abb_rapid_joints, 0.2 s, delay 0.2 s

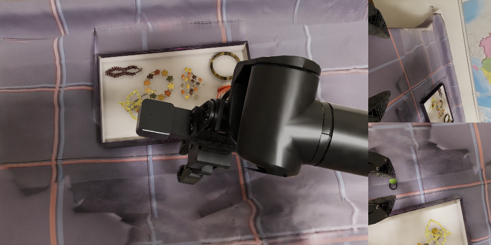R joints -56 -26 75 -108 -38 77 21, 373 12 49, 5 31 -95, 98 -18 0, 32. L joints 33 7 60 -140 0 45 -76, 266 445 207, 75 -29 -59, -36 -93 0, 92. Camera 167 26 859, 33 -3 -94, -8 -100 0
T_ROB_R: MoveAbsJ [-56.5,-26.0,74.9,-108.4,-37.9,76.6,20.6], vmax, fine, tool0;
T_ROB_R: g_MoveTo 32.0;
T_ROB_L: MoveAbsJ [32.9,6.8,59.9,-140.2,-0.1,44.8,-75.9], vmax, fine, tool0;
T_ROB_L: g_MoveTo 92.4;

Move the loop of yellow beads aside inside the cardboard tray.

T_ROB_R: MoveAbsJ [-57.1,-26.1,74.2,-109.2,-38.8,78.2,20.4], vmax, fine, tool0;
T_ROB_R: g_MoveTo 31.7;
